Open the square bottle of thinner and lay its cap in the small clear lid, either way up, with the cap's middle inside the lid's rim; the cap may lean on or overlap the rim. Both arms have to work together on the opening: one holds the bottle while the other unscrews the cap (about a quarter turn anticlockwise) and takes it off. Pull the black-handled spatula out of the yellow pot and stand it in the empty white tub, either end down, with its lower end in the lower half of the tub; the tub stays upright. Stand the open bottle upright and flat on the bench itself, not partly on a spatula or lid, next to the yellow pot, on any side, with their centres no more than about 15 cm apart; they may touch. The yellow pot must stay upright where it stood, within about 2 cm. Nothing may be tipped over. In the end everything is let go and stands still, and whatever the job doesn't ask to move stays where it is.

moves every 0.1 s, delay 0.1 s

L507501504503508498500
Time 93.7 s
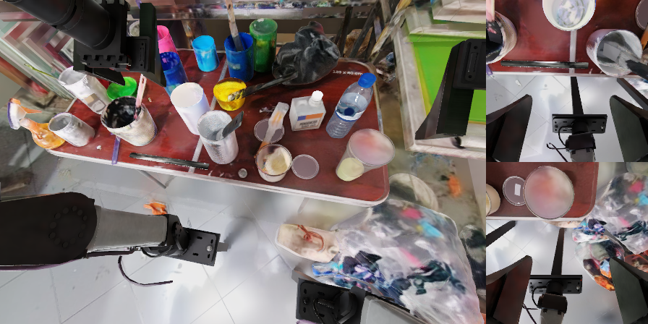C565 R570567290508589545599499483087 L445565328510589545599497485087

L514503509505516497500
L521505512507523495494
L525504514510528494494
L528503515512530493494
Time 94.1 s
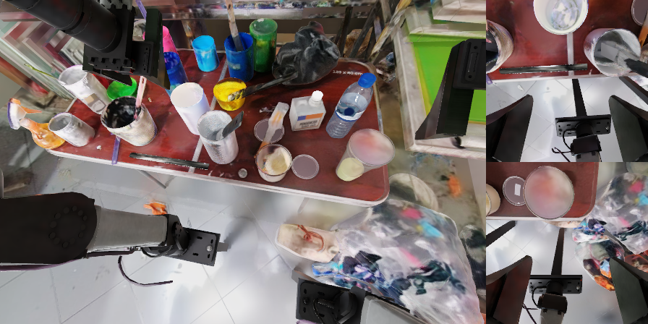C565 R570567290508589545599499483087 L448568330518588544596495471082

L530502515513532493500
L531500515514532492495
L532499515515533492500
L533500514515533492495
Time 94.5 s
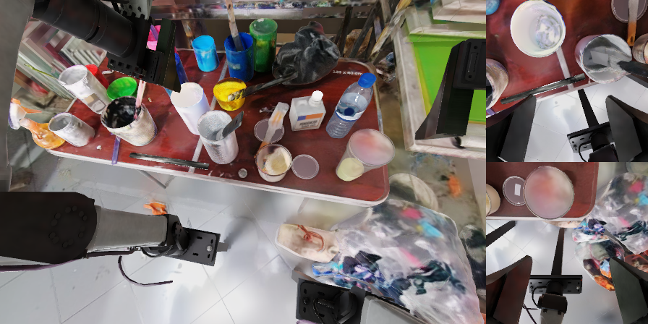C565 R570567290508589545599499483087 L455572335536583543582493444076

L534502514514534492500
L534503514513534492495
L534505515512534491500
L533508517511532491495
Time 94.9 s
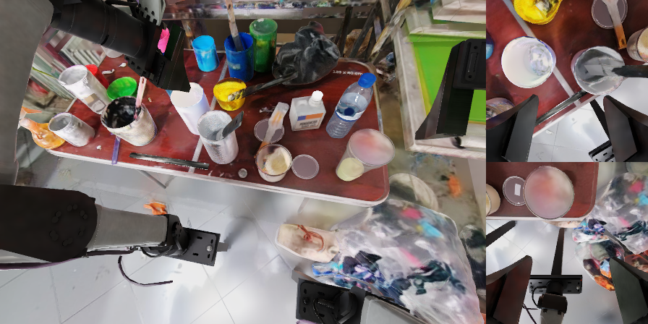C565 R570567290508589545599499483087 L461573338550577539566496425071

L532509518511530491500
L537511519510528491500
L543513521510527492500
L541513518508523492500
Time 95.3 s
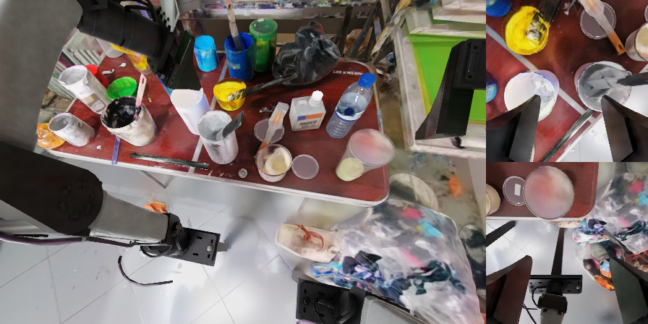C565 R570567290508589545599499483087 L471578345563572529543499410068

L541514518507522492500
L541514518507521492500
L543515519506521492500
L545515520507521492493
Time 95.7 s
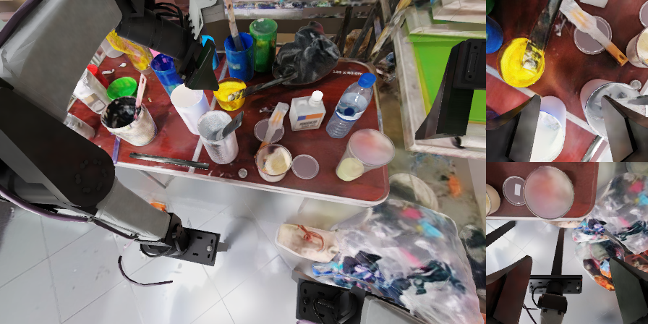C565 R570567290508589545599499483087 L481586350570569518526500403067

L545511521508521492493
L543506522509521492500
L544505522508521491500
L544507520507522491500
